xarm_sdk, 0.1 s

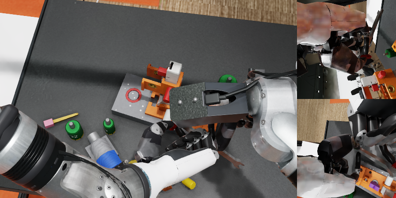R 297 -115 148, -49 11 -87, 87 17 -47, 7, tips 10 91 180, 0 115 178, -11 82 116, -28 85 117, -46 87 119. L 306 -45 189, 92 7 -40, 16 84 52, 7, tips 6 -91 180, -4 -116 177, -16 -84 118, -33 -83 117, -51 -87 118. Camera 93 -33 765, 40 6 -91, 14 -99 0
right.set_servo_cartesian([297.1, -114.7, 147.6, -151.7, -10.2, 95.5])
right.set_gripper_position(64)
right.move_thumb(10.4, 91.4, 180.0)
right.move_index(-0.1, 114.6, 178.5)
right.move_middle(-10.7, 82.2, 116.2)
right.move_ring(-28.1, 84.6, 116.9)
right.move_little(-46.0, 86.9, 118.8)
left.set_servo_cartesian([305.7, -45.1, 189.5, 127.1, 48.9, 124.0])
left.set_gripper_position(58)
left.move_thumb(6.0, -91.1, 179.8)
left.move_index(-4.0, -116.0, 176.6)
left.move_middle(-15.7, -83.6, 118.1)
left.move_ring(-33.0, -83.1, 116.6)
left.move_little(-50.8, -86.7, 117.7)

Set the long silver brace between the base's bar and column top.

right.set_servo_cartesian([297.2, -114.1, 149.0, -151.6, -10.4, 95.7])
right.set_gripper_position(0)
right.move_thumb(10.4, 91.2, 180.1)
right.move_index(-0.1, 114.7, 178.5)
left.set_servo_cartesian([304.0, -44.4, 190.5, 127.1, 48.8, 124.3])
left.set_gripper_position(243)
left.move_thumb(5.9, -88.5, 181.0)
left.move_index(-4.1, -119.3, 178.1)
left.move_middle(-15.6, -83.6, 117.9)
